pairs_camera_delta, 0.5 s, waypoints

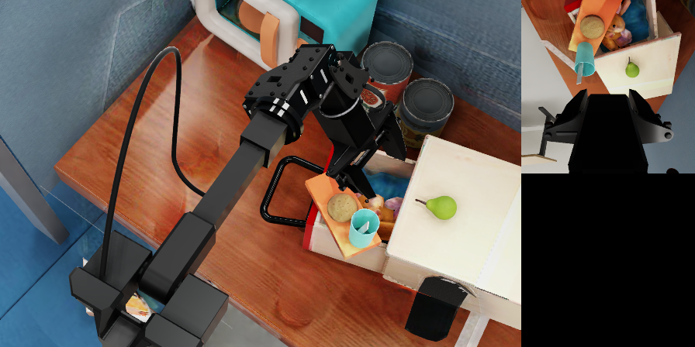R 124 -5 750, 45 61 65, 64 -73 24, 47. Camera 915, 0 -41 -91

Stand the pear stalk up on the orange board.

position x=+50 y=+5 z=+24 rotation rx=-8.4 ry=+2.5 rz=-11.8 grip=-1
